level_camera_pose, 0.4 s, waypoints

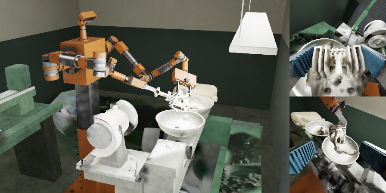R 29 584 1743, 84 45 29, 41 -18 -90, 84. L 247 622 1788, -12 51 -85, -92 -38 -10, 74. Camera 880, 0 34 94, 100 0 0
R507646686584545529541482410084 L562656697488551415408462490074

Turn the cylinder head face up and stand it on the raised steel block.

R511645685573551545515552416083 L562655697480551417407463500034
